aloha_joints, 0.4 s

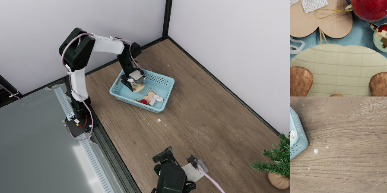R joints 43 38 50 -50 11 43, 189 -173 242, 69 40 -60, 10 -88 -46, 94. L joints 11 104 66 -55 34 93, 312 270 58, 6 -55 -84, -99 -14 2, 72. Camera 29 -214 832, 31 44 -84, 82 -57 0
[0.185, 1.817, 1.147, -0.957, 0.589, 1.629, 0.77, 0.753, 0.662, 0.873, -0.864, 0.189, 0.751, 1.00]

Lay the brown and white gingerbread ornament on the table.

[0.165, 1.774, 1.240, -1.133, 0.794, 1.697, 0.72, 0.753, 0.662, 0.873, -0.864, 0.189, 0.751, 1.00]
